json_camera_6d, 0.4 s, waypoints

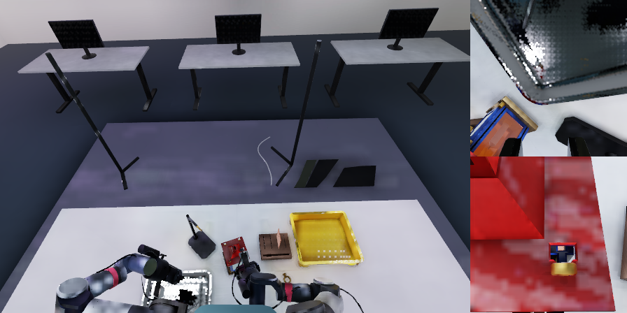R 49 564 1164, -17 8 98, 95 -24 19, 7. L -268 573 1082, 47 56 68, -80 -5 59, 29. Camera 1337, -3 -69 -73
{"right": {"position": [0.049, 0.564, 1.164], "rotation": [-0.255, -0.966, 0.039, 0.952, -0.244, 0.186], "gripper": 0.007}, "left": {"position": [-0.268, 0.573, 1.082], "rotation": [-0.367, 0.825, -0.430, -0.804, -0.050, 0.592], "gripper": 0.029}}

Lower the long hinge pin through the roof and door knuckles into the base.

{"right": {"position": [0.049, 0.564, 1.164], "rotation": [-0.255, -0.966, 0.039, 0.952, -0.244, 0.186], "gripper": 0.000}, "left": {"position": [-0.299, 0.600, 1.106], "rotation": [-0.682, 0.709, -0.179, -0.638, -0.457, 0.621], "gripper": 0.030}}
